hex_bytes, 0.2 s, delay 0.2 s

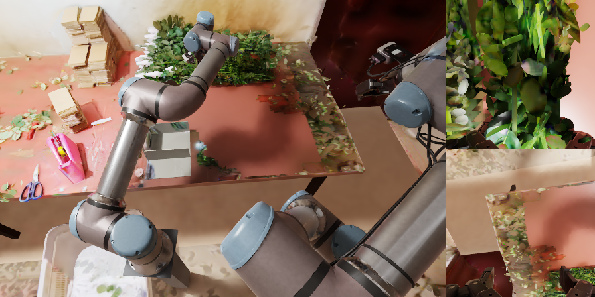R 431 525 525, 3 88 48, -100 0 7, 87. L -125 900 1060, -17 98 -1, 9 1 -100, 86. Camera 960, 0 83 55, 100 0 0

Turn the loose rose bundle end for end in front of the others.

80080080080080080000080E808825800800800346
